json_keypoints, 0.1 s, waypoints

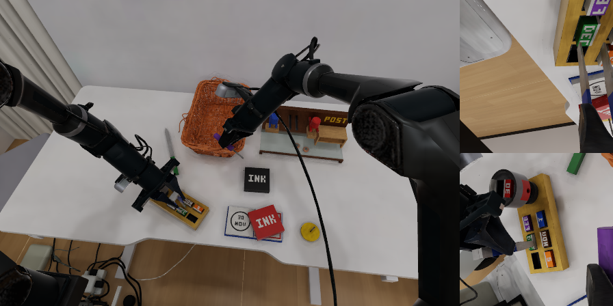R 362 12 187, -24 58 -78, 68 -47 -56, 13. L 227 124 104, -23 -56 -79, 90 -43 5, 21. Camera -1 -35 681, 55 6 -83, 10 -99 0
{"right": {"points": [391.2, -57.9, 279.9, 351.3, 19.7, 195.9, 373.5, 4.1, 177.3]}, "left": {"points": [253.7, 191.4, 199.6, 245.1, 114.9, 105.2, 208.0, 132.5, 103.3]}}

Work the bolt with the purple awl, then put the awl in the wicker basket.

{"right": {"points": [391.7, -58.1, 279.6, 355.5, 16.8, 192.5, 369.4, 7.0, 180.8]}, "left": {"points": [254.7, 192.9, 194.2, 245.7, 117.8, 99.0, 210.1, 134.6, 97.3]}}
